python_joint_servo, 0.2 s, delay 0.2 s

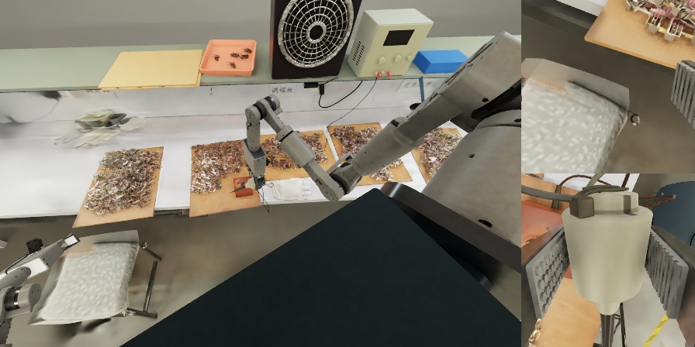R joints -72 102 97 -100 5 113 108, 454 -247 138, 0 0 -100, -100 9 0, 45. L joints 74 105 -95 -79 10 44 -17, 602 436 108, 73 0 -68, 0 -100 -1, 81. Torso joints 257. Base. Head -31 54. Camera 53 -32 833, 50 -30 -82, -51 -86 0
right.servo_j([-1.248, 1.786, 1.697, -1.738, 0.089, 1.981, 1.877])
right.gripper.move(0.045)
left.servo_j([1.297, 1.825, -1.657, -1.380, 0.171, 0.770, -0.305])
left.gripper.move(0.081)
torso.move(0.257)
base.move(0.000, 0.000, 0.000)
head.move(-0.549, 0.950)

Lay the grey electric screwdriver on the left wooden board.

right.servo_j([-1.232, 1.799, 1.691, -1.733, 0.076, 1.990, 1.902])
right.gripper.move(0.032)
